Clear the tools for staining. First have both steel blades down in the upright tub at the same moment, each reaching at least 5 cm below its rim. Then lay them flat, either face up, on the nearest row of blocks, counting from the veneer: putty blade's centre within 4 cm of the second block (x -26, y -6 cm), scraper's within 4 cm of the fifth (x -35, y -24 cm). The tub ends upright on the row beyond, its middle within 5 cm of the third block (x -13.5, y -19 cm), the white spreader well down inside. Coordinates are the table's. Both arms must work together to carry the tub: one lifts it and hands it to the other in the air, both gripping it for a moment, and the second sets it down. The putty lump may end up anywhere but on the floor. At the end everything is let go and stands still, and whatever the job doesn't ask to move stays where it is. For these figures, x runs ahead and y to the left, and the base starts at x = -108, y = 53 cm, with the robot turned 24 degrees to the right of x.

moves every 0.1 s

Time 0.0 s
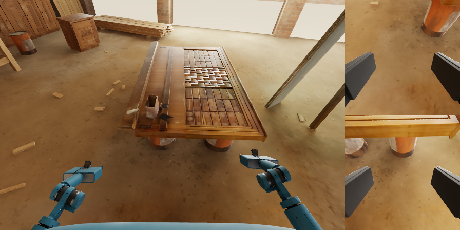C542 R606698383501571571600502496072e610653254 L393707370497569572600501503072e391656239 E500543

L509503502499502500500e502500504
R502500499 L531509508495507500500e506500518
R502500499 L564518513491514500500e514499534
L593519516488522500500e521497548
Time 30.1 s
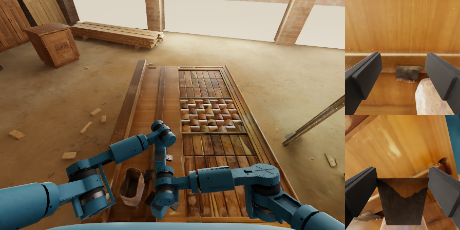C543 R494700316499600498449498414061e568614307 L488697365501600500499500400055e434616312 E500543

L493509496
L493508497500500498505
L494508497500500498505
L493508497500501498500
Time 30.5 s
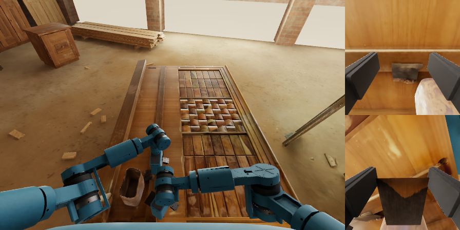C543 R494700316499600498449498414061e568614307 L484701363504600500498500400062e428620310 E500543

L494507497
L496505498
L497504499500500499506
L497504499500500498506
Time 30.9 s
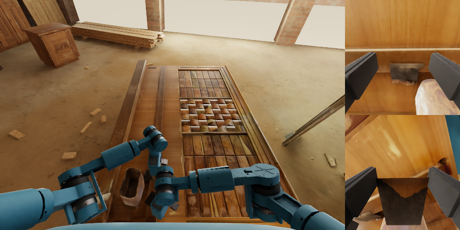C543 R494700316499600498449498414061e568614307 L482703363505600500498500400066e426622309 E500543

L496505498
L496504498
L497504498500501499500
L498504499
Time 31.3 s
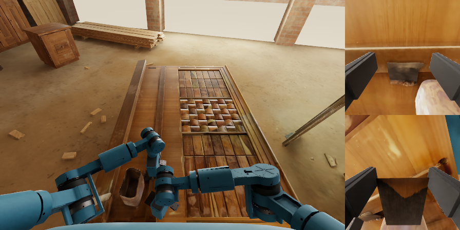C543 R494700316499600498449498414061e568614307 L481705362507600500497500400068e424624308 E500543

L497503499
L498502499
L498503499
L498503499500500499500
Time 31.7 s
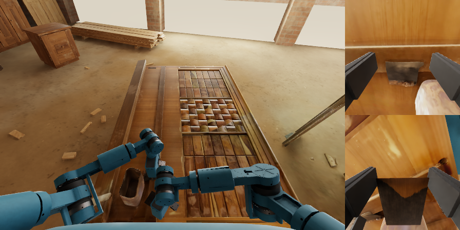C543 R494700316499600498449498414061e568614307 L480706362507600500497500400068e423625308 E500543

L498502499
L499502499
L499502499
L499502499
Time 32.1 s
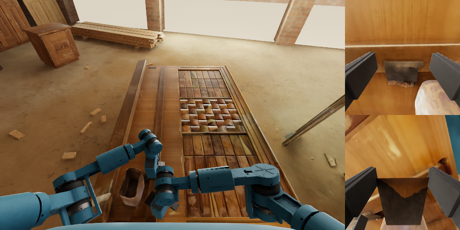C543 R494700316499600498449498414061e568614307 L479706361508600500497500400068e421626307 E500543

L498502499500500499500
L498502500
L498502500
L499502499
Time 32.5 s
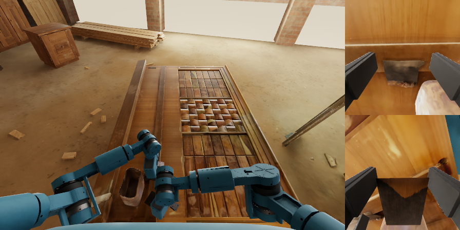C543 R494700316499600498449498414061e568614307 L479707361509600500497500400068e420627307 E500543

L499502499500501499500
L499502499
hold
hold
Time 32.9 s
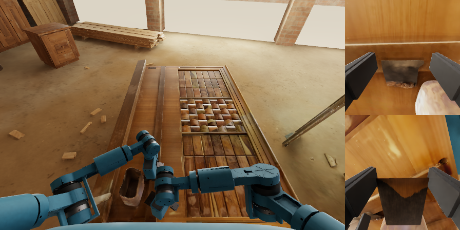C543 R494700316499600498449498414061e568614307 L478708361510600500496500400068e419627306 E500543

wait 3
L499503500e498501500
L498506501501499500500e496501500
L498507501e495501500
L499504500e497501500
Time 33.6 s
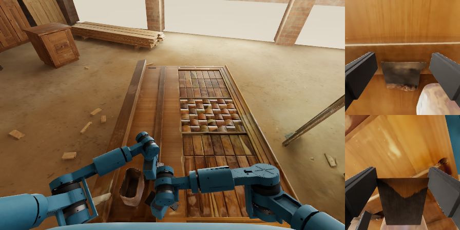C543 R494700316499600498449498414061e568614307 L478709361510599501497501400068e419627306 E500543

hold
hold
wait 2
L499505500
L498509500
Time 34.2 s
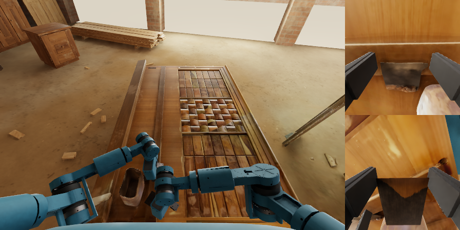C543 R494700316499600498449498414061e568614307 L478711361510599501497501400068e419627306 E500543

L498507500
L499503500
L500501500500500499493
L500501500500500499493
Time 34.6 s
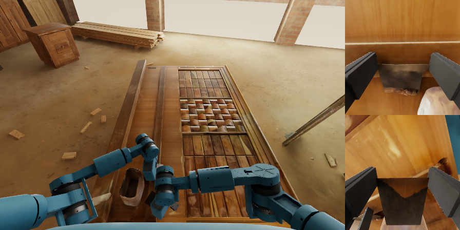C543 R494700316499600498449498414061e568614307 L478712361511599501497501400066e418628306 E500543

L500501500500500500486
L500500500500500500487
L502494501500500500488
L504489502
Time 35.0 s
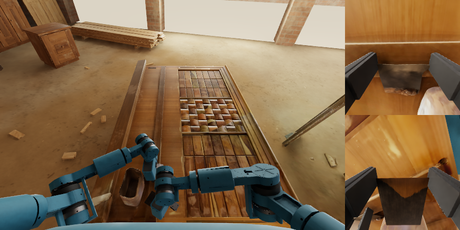C543 R494700316499600498449498414061e568614307 L478711361511599501497501400065e418628306 E500543

L506487503
L505488503
L505488503
L505487503
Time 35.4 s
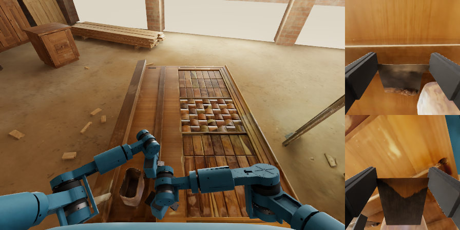C543 R494700316499600498449498414061e568614307 L479706362511599501497501400065e419626308 E500543

L506487503
L505490502
L502495501
hold
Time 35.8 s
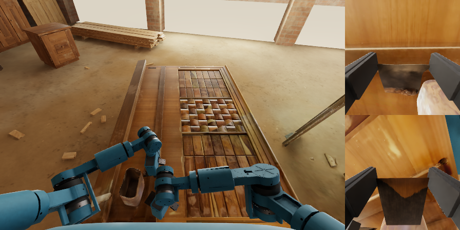C543 R494700316499600498449498414061e569614307 L481703363511599501497501400065e420624309 E500543

hold
hold
R500497501499501501490 L501496504
R500493501 L502491507
R500492501499501500490 L503488509
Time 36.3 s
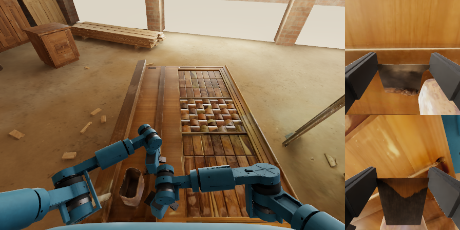C543 R494698316499600497448497414061e569614308 L482700365511599501498501400065e421623310 E500543

R500491502498502500490 L502488508
R500490502498502501490 L501487508
R499493501 L500490506
R499492502498502501490e501503498 L500490505
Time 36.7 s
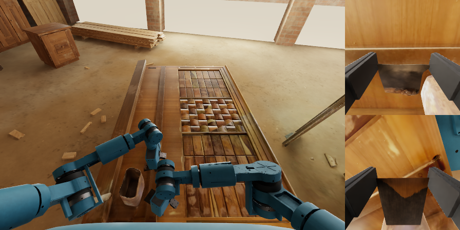C543 R494694316498600495447494416061e570613309 L482696368511599501498501400065e422620312 E500543

R499490502497504501490e501503498 L499488506
R499491502497503501490 L500489505
R499490502496503501490 L499489504
R498488502495505502490 L497488504
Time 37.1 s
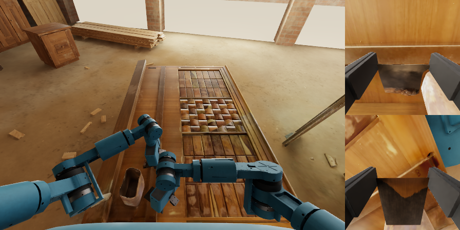C543 R494691316496599490443489418061e570613309 L482692369511599501498501400065e422618314 E500543

R497489502496505502490 L497489504
R497489503495506501490 L497489503
R497488503493507502490 L496487502e492494506
R497489503495506502490 L497489501e492494506
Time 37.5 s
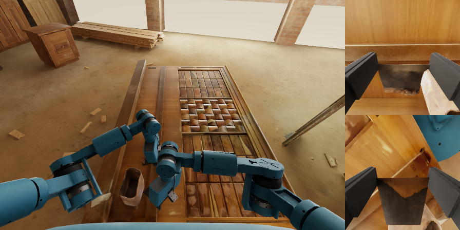C543 R492685317491598482436480426061e570611310 L481686370511599501498501400065e420616316 E500543

R497489503494507502490 L495490501
R496488504491509503490 L494489499
R496490504493507503490 L494490500
R496490503492508503490 L494491499
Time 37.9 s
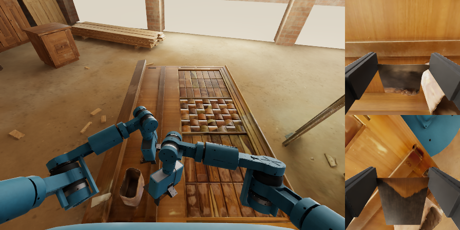C543 R491681319485595472429470436061e571610311 L478682370511599501497501400065e417615317 E500543

R495488503490511503490 L493490497
R497492503494507502490 L496493498
R496493503493507502490 L495494498
R495490503489511503490 L493492496
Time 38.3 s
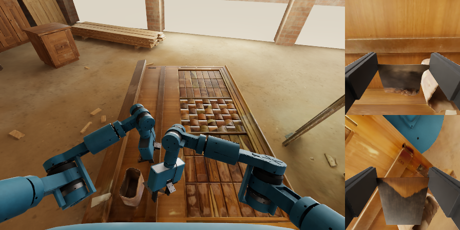C543 R489676319477590463423460451061e571609312 L476678369511599501497501400065e414615317 E500543

R494488505488512504490 L492491495
R493489505488512504490 L493491495500500498490
R493490504489512504490 L493492495500501496490
R494490504489512504490 L493493495500501496490
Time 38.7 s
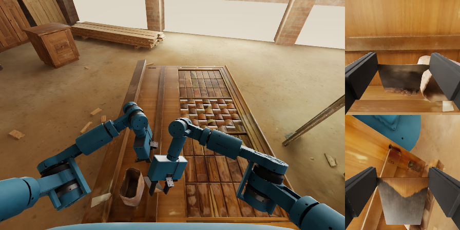C543 R486671321465581453419449473061e573609312 L473674367515599501497502400065e409617316 E500543

R494491504488512504490 L493494494499500496490
R494492504488512504490 L493494494499500495490
R494492504489512503490 L493494494500501494490
R494492504489512503490 L493494493500501494490
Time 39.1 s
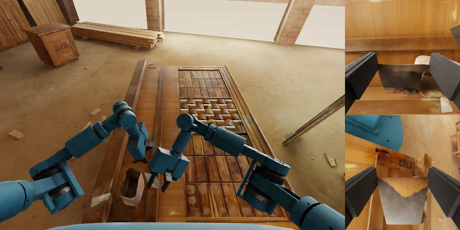C543 R483667323452570448419442497061e574610312 L471671364522597500496501400065e403620314 E500543

R493492504488512504490 L493495493499500494490
R493492504488512504490 L493495493499500494490
R493493505488513504490 L493495492500501494490
R493493505488513504490 L493495492500501493490
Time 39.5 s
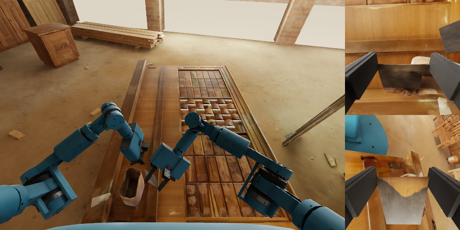C543 R480664325438557447424439523061e577614311 L468668361531595499495500400065e396624311 E500543

R494494504488512504490 L493496493499501493490
R494494504489511504490 L493496493499501493490
R493494504489512504490e512508497 L494496492499501493490
R493494505488512504490e513509496 L493496492499500493490
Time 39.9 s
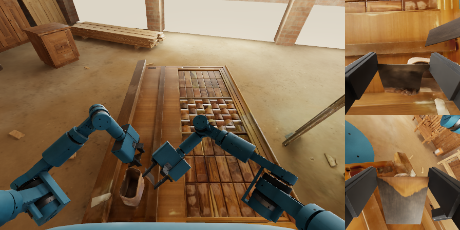C543 R477661328425544450435440547061e582618309 L465667358541591496494499400065e390627307 E500543

R495496505488512503490 L493496492499500492490
R493494505488512504490 L494496491500501492490
R493495505489512504490 L494496491500501492490
R492495505489512504490 L494497491499501492490
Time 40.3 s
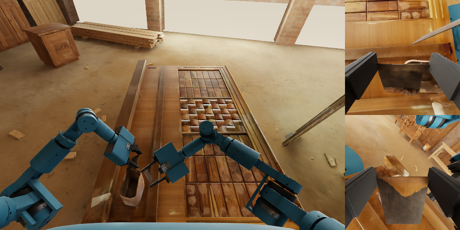C543 R474659330415531459448447567061e586624304 L463665354552585495492499400065e384630302 E500543

R493495504488511504490 L493497491499501492490
R493495505488512504490 L493497490499501492490
R492495505489512504490 L494496490499500492490
R492496505489511504490e510512489 L494497490499500492490
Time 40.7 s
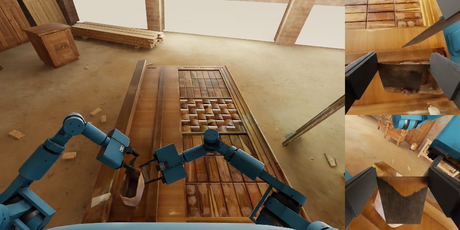C543 R470656333406519470465458584061e589630299 L460663350562578493491499400065e379634296 E500543

R491496505488512504490e510511489 L494497490499501491490
R492497506488512503490 L493497489499501491490
R492497505488511504490 L493497489499501492490
R491496505489511504490 L494497489499501492490
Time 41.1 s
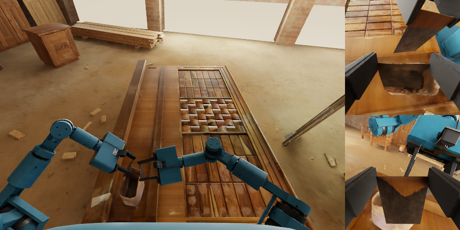C543 R467654336402510485483472595061e591635293 L458661345572569491489498401065e374637290 E500543

R494498503494507502490 L496498493500500495490
R495498502495505502490 L497499494500500496490
R494498504493507502490 L497498492500501495490
R493498504493507502490 L496499492499500495490
